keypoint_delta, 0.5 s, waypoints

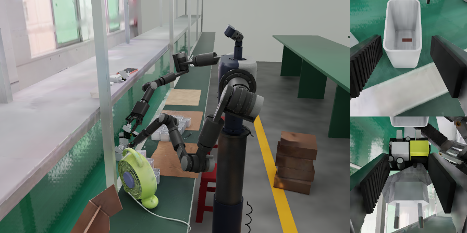R -271 734 1770, -39 64 -66, 86 1 -50, 41. L -271 835 1732, -62 70 35, 50 1 87, 50. Camera 874, 0 34 94, 100 0 0

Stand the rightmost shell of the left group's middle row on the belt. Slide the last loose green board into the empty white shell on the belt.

R493508487512499493489499506 L499506498488500478513501522
